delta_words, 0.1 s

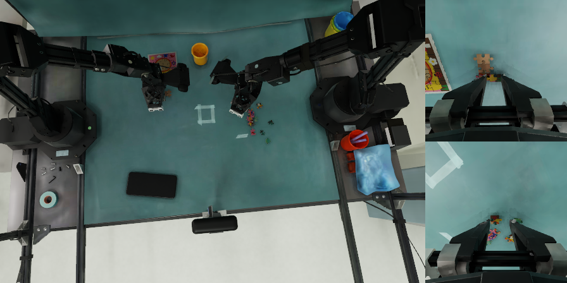R 103 835 320, 1 100 1, 49 -1 87, 31. L -195 844 348, 0 100 0, 8 0 -100, 23. Camera 861, -1 98 21, 100 1 0

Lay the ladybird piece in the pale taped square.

R left 3 up 2 near 1 tipleft 1 close 1 L close 4
